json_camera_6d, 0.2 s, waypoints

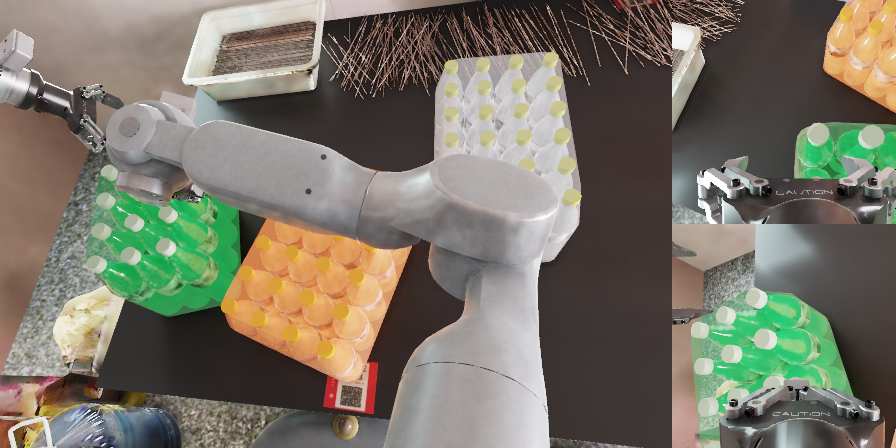R -279 -48 722, -26 14 96, 95 23 22, 0. L -407 -186 805, 57 20 80, 25 89 -39, 101. Camera 858, -21 -45 -87
{"right": {"position": [-0.279, -0.048, 0.722], "rotation": [0.191, -0.962, 0.195, 0.946, 0.233, 0.223], "gripper": 0.000}, "left": {"position": [-0.407, -0.186, 0.805], "rotation": [0.786, -0.421, -0.454, 0.248, 0.886, -0.392], "gripper": 0.101}}

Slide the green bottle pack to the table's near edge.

{"right": {"position": [-0.273, -0.062, 0.751], "rotation": [0.178, -0.973, 0.147, 0.953, 0.207, 0.221], "gripper": 0.000}, "left": {"position": [-0.404, -0.186, 0.803], "rotation": [0.761, -0.494, -0.421, 0.283, 0.836, -0.470], "gripper": 0.101}}
